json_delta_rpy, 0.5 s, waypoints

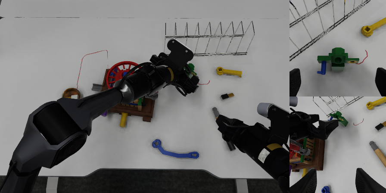R 219 -211 211, 71 32 -63, -12 -83 -54, 49. L 429 -114 101, 53 -46 -71, -66 -75 0, 93. Camera -7 -10 853, 42 1 -91, 2 -100 -1

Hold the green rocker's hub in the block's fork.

{"right": {"position": {"x": -0.2, "y": 0.0, "z": -0.8}, "rotation": {"roll": -0.3, "pitch": 0.1, "yaw": 0.2}, "grip": 0.49}, "left": {"position": {"x": 14.2, "y": -9.7, "z": -18.0}, "rotation": {"roll": -0.1, "pitch": 0.1, "yaw": 0.4}}}
